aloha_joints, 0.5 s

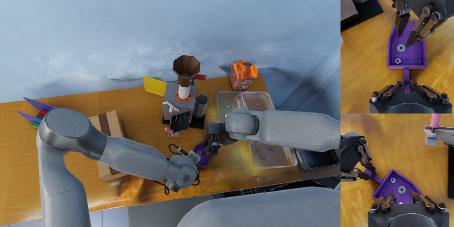R joints 38 34 -99 114 57 -41 -24, 374 -140 44, 4 27 -96, 99 -16 -1, 31. L joints 154 78 -86 -112 -129 14 -53, 310 -83 12, 25 -24 -94, -70 -71 0, 12. Camera 103 34 990, 44 -6 -90, -13 -99 0
[2.694, 1.365, -1.494, -1.956, -2.257, 0.251, -0.928, 0.13, 0.669, 0.594, -1.722, 1.988, 0.992, -0.712, -0.412, 0.34]

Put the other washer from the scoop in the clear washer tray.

[2.694, 1.365, -1.494, -1.956, -2.257, 0.251, -0.928, 0.00, 0.750, 0.680, -1.877, 1.970, 1.106, -0.613, -0.321, 0.36]
